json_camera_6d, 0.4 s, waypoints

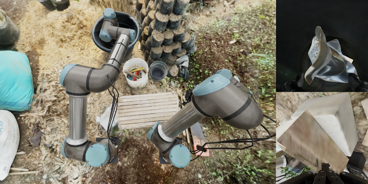R 322 83 953, -76 64 13, 65 70 31, 0. L -155 -411 1149, 8 26 96, -86 51 -6, 87. Camera 1096, 0 -29 -96
{"right": {"position": [0.322, 0.083, 0.953], "rotation": [-0.106, -0.323, 0.941, 0.645, 0.697, 0.312], "gripper": 0.000}, "left": {"position": [-0.155, -0.411, 1.149], "rotation": [0.507, 0.821, -0.264, -0.858, 0.509, -0.064], "gripper": 0.087}}

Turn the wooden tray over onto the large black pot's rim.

{"right": {"position": [0.322, 0.083, 0.953], "rotation": [-0.109, -0.321, 0.941, 0.646, 0.696, 0.312], "gripper": 0.000}, "left": {"position": [-0.171, -0.428, 1.023], "rotation": [0.508, 0.817, -0.270, -0.861, 0.485, -0.152], "gripper": 0.088}}
